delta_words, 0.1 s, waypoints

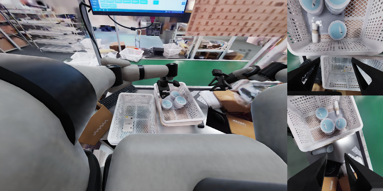R 481 364 430, -39 88 26, 30 -14 94, 47. L 147 435 437, 6 100 6, 6 6 -100, 89. Base. Camera 678, 1 73 69, 100 -2 0

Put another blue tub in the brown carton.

R right 0 tipaway 1 open 1 L right 31 down 52 away 7 ccw 1 open 1 B500500500
